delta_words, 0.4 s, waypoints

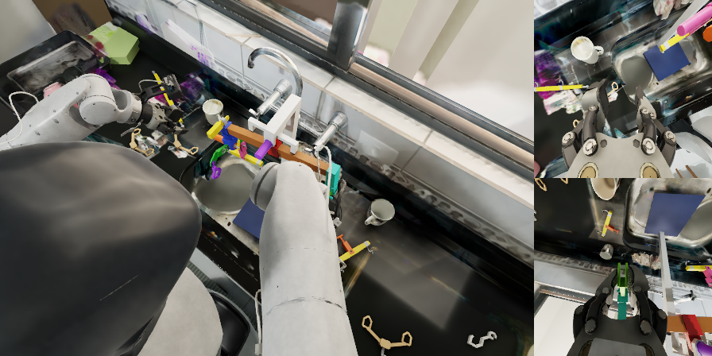R 99 641 212, 27 95 14, -83 16 53, 17. L -258 728 547, 58 77 28, 44 0 -90, 42. Camera 931, 0 89 45, 100 0 0

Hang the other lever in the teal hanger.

R right 3 away 3 tipaway 0 close 17 L right 0 open 1
